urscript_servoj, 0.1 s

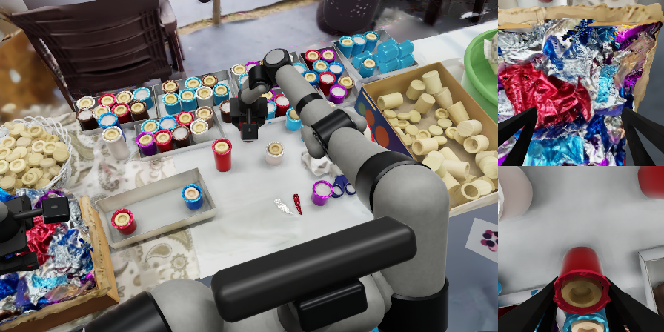R joints -46 2 -9 -40 -87 -68 -69, 554 -133 43, 0 0 -100, 30 95 0, 45. L joints -82 97 -86 -112 3 7 -67, 301 401 208, 0 -1 -100, -100 -5 0, 88. Camera -73 86 900, 50 -18 -85, -33 -94 0
servoj([-0.8115, 0.0298, -0.1574, -0.7024, -1.5235, -1.1932, -1.2062]) # right
rq_move(129) # right
servoj([-1.4243, 1.6926, -1.4939, -1.9563, 0.0550, 0.1307, -1.1765]) # left
rq_move(5) # left

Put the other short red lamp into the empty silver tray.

servoj([-0.8211, 0.0416, -0.1805, -0.7034, -1.4913, -1.1798, -1.2085]) # right
rq_move(150) # right
rq_move(0) # left
